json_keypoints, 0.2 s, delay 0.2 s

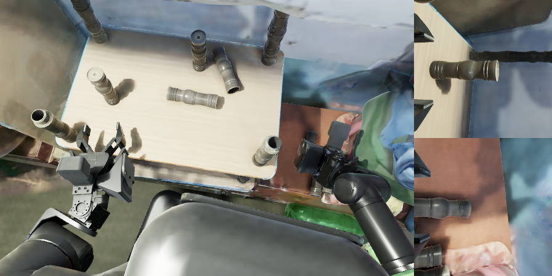R 452 -289 103, 53 -6 -84, -10 -100 1, 67. L 305 334 381, 95 25 -17, 26 -97 0, 72. Camera 129 30 1038, 29 6 -95, 20 -98 0
{"right": {"points": [388.2, -281.7, 204.2, 456.7, -245.2, 102.7, 448.1, -332.1, 103.3]}, "left": {"points": [190.6, 303.2, 401.1, 316.7, 289.3, 380.5, 293.0, 378.0, 380.7]}}

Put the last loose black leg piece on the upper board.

{"right": {"points": [393.7, -283.5, 185.6, 462.1, -247.9, 83.7, 451.2, -334.9, 83.8]}, "left": {"points": [190.7, 303.0, 401.4, 316.7, 289.4, 380.5, 293.0, 377.9, 380.7]}}
